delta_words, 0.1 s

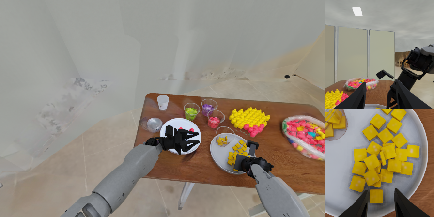R 383 748 310, 18 86 47, 94 -1 -34, 32. L 147 600 358, 89 -46 -6, -7 0 -100, 39. Base. Camera 819, 0 75 66, 100 0 0

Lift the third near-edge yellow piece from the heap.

R left 6 down 9 near 1 ccw 1 open 1 L right 0 tipaway 0 open 1 B500500500
